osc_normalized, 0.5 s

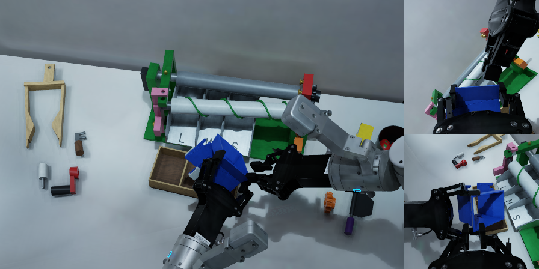R 522 -39 191, 13 82 -56, 97 -22 -9, 15. L 527 2 172, 96 -29 1, -22 -74 -64, 61. Camera 103 -15 1043, 48 8 -87, 15 -99 0

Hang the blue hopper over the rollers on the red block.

[0.002, -0.002, 0.006, 0.000, 0.000, 0.000, 0.61, 0.010, -0.057, -0.002, 0.014, -0.015, -0.015, 0.44]
